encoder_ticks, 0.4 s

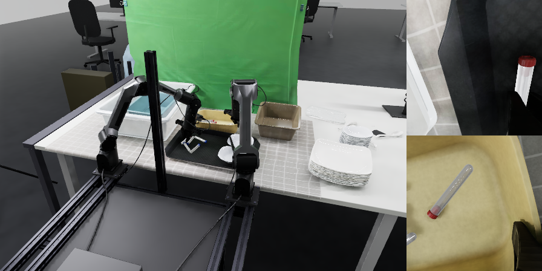R joints 15 115 -81 -8 40 32, 446 -191 57, 33 -1 -94, -18 -98 -6, 8. L joints -48 122 -86 12 66 -40, 290 44 20, 4 22 -98, -21 -95 -22, 10. Camera -906 -398 774, 83 24 -50, 28 -96 0
2221,3360,1131,1957,2506,2417,8,1496,3435,1070,2179,2797,1591,10

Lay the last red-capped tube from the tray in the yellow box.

2221,3360,1131,1957,2506,2417,2,1507,3395,1011,2158,2805,1709,5
